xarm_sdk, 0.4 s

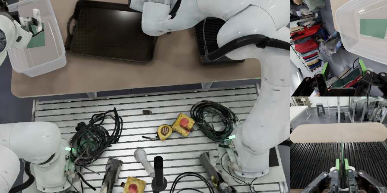R 523 -278 81, 3 -91 -41, -100 -4 1, 11. L 455 475 241, 72 27 -64, -65 -6 -75, 73. Camera -174 13 1043, 33 -1 -94, -7 -100 -2
right.set_servo_cartesian([523.2, -277.9, 81.3, 179.0, -65.9, -86.7])
right.set_gripper_position(115)
left.set_servo_cartesian([454.9, 475.4, 241.2, -130.4, 7.9, -76.0])
left.set_gripper_position(740)

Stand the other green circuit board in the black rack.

right.set_servo_cartesian([523.0, -267.8, 85.9, 179.0, -65.8, -86.8])
right.set_gripper_position(283)
left.set_servo_cartesian([454.9, 475.2, 241.3, -130.4, 7.8, -76.0])
left.set_gripper_position(745)
